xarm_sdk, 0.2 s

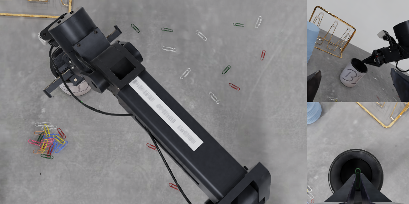R 442 103 126, 38 37 -85, 69 -72 0, 6. L 220 254 220, 96 -25 -10, -15 -81 56, 88. Camera 154 -3 868, 27 -6 -96, 0 -100 6
right.set_servo_cartesian([441.6, 103.0, 126.1, -180.0, -31.9, 44.0])
right.set_gripper_position(56)
left.set_servo_cartesian([220.1, 254.4, 220.1, 99.9, -55.2, 67.4])
left.set_gripper_position(850)

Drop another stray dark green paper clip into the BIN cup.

right.set_servo_cartesian([444.1, 109.2, 117.3, -180.1, -32.2, 43.2])
right.set_gripper_position(0)
left.set_servo_cartesian([220.1, 254.4, 220.1, 99.9, -55.2, 67.3])
